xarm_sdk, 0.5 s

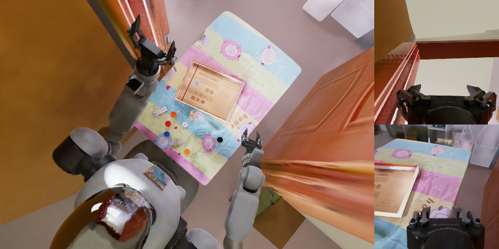R 488 -196 87, 67 30 -68, 39 -92 -2, 51. L 376 234 747, 30 -7 95, 8 -99 -10, 102. Camera 200 -11 1329, 8 6 -99, 65 -76 1
right.set_servo_cartesian([487.8, -196.2, 87.3, -178.4, -47.4, 21.7])
right.set_gripper_position(427)
left.set_servo_cartesian([375.9, 234.3, 746.9, -5.8, -16.9, -173.8])
left.set_gripper_position(850)

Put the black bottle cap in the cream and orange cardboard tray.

right.set_servo_cartesian([418.9, -170.1, 80.7, -179.6, -39.1, 40.2])
right.set_gripper_position(416)
left.set_servo_cartesian([375.8, 234.2, 747.0, -5.9, -16.8, -173.9])
